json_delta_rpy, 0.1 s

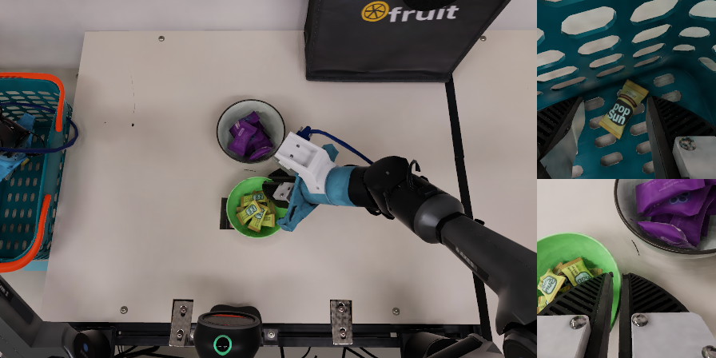R 286 -27 194, 22 64 -74, 85 -49 -17, 6. L 397 568 27, 14 50 -85, 95 -31 -2, 51. Camera 109 -25 847, 27 1 -96, 0 -100 -1

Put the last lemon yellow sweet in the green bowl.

{"right": {"grip": 0.00}, "left": {"position": {"x": 0.6, "y": 0.1, "z": -1.7}, "rotation": {"roll": -0.1, "pitch": 0.1, "yaw": 0.0}}}
